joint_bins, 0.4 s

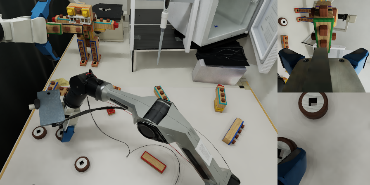R joints 54 139 -125 19 59 78, 251 240 17, -12 45 -89, 94 34 5, 48. L joints 0 71 -86 -22 53 69, 407 209 378, 84 -31 -44, 45 -5 89, 29. Camera -136 -16 705, 66 -5 -75, -3 -100 5

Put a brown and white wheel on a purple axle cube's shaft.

114 99 150 142 136 110 8 128 128 128 128 128 128 0
